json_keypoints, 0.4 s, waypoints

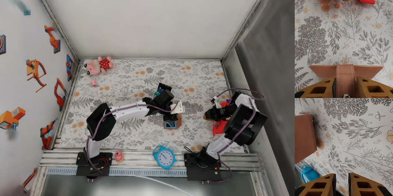R 226 -343 84, -1 65 -76, 0 -76 -65, 14. L 232 -169 108, 0 -72 -69, -100 0 -1, 21. Camera -118 -12 946, 48 2 -87, 2 -100 -1
{"right": {"points": [227.4, -420.6, 175.8, 226.5, -330.2, 95.2, 226.4, -356.1, 73.3]}, "left": {"points": [231.6, -82.6, 191.1, 211.6, -169.3, 108.1, 252.4, -169.5, 108.5]}}

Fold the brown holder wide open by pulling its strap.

{"right": {"points": [227.2, -420.5, 175.8, 226.2, -330.5, 94.7, 226.1, -355.6, 73.5]}, "left": {"points": [231.2, -110.4, 191.7, 212.3, -189.3, 101.3, 249.5, -189.0, 100.9]}}
